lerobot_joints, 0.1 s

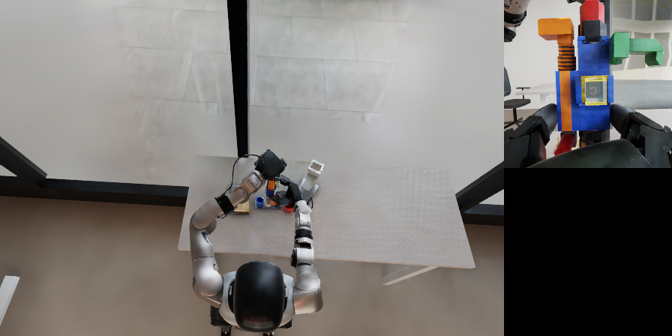R joints -43 -5 -14 48 6 5 26, 401 -36 189, 4 97 25, 100 -3 -2, 52, tips -14 48 130, -15 109 127, -47 42 59. L joints -90 29 -64 21 30 10 -13, 422 -29 312, 46 -1 -89, 49 -83 26, 0, tips 3 81 120, 4 86 125, 45 42 56. Camera -99 14 1254, 48 3 -88, 6 -100 1
{"right_j1.pos": -42.6, "right_j2.pos": -5.2, "right_j3.pos": -13.7, "right_j4.pos": 48.3, "right_j5.pos": 6.4, "right_j6.pos": 4.8, "right_j7.pos": 25.6, "right_grip.pos": 55, "right_thumb_x.pos": -14.3, "right_thumb_y.pos": 48.4, "right_thumb_z.pos": 130.2, "right_index_x.pos": -14.8, "right_index_y.pos": 109.4, "right_index_z.pos": 127.3, "right_middle_x.pos": -47.4, "right_middle_y.pos": 41.9, "right_middle_z.pos": 59.1, "left_j1.pos": -89.5, "left_j2.pos": 29.4, "left_j3.pos": -63.9, "left_j4.pos": 21.3, "left_j5.pos": 30.1, "left_j6.pos": 10.0, "left_j7.pos": -13.4, "left_grip.pos": 0, "left_thumb_x.pos": 2.7, "left_thumb_y.pos": 80.9, "left_thumb_z.pos": 119.7, "left_index_x.pos": 4.1, "left_index_y.pos": 86.5, "left_index_z.pos": 125.1, "left_middle_x.pos": 45.1, "left_middle_y.pos": 41.8, "left_middle_z.pos": 55.6}

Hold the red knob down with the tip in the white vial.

{"right_j1.pos": -42.1, "right_j2.pos": -5.0, "right_j3.pos": -13.6, "right_j4.pos": 46.8, "right_j5.pos": 6.4, "right_j6.pos": 5.7, "right_j7.pos": 25.1, "right_grip.pos": 38, "right_thumb_x.pos": -14.3, "right_thumb_y.pos": 48.6, "right_thumb_z.pos": 130.1, "right_index_x.pos": -14.9, "right_index_y.pos": 109.7, "right_index_z.pos": 127.3, "right_middle_x.pos": -47.4, "right_middle_y.pos": 41.9, "right_middle_z.pos": 59.0, "left_j1.pos": -91.6, "left_j2.pos": 30.0, "left_j3.pos": -62.4, "left_j4.pos": 21.8, "left_j5.pos": 29.2, "left_j6.pos": 9.6, "left_j7.pos": -14.6, "left_grip.pos": 0, "left_thumb_x.pos": 2.7, "left_thumb_y.pos": 81.1, "left_thumb_z.pos": 119.6, "left_index_x.pos": 4.2, "left_index_y.pos": 86.7, "left_index_z.pos": 125.2, "left_middle_x.pos": 45.1, "left_middle_y.pos": 41.8, "left_middle_z.pos": 55.5}
